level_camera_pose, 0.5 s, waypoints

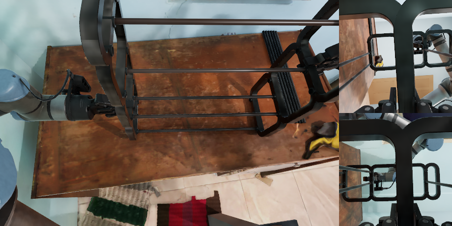R 365 408 304, -97 -1 -24, 1 -100 1, 20. L -89 558 249, 100 -1 7, 0 -100 -5, 20. Camera 728, 5 93 38, 100 -5 0
R591602326403499476501400501020 L478640312600499507500400495020

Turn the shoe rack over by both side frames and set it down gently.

R590600330403500477501400493000 L477639320600499506500401487000
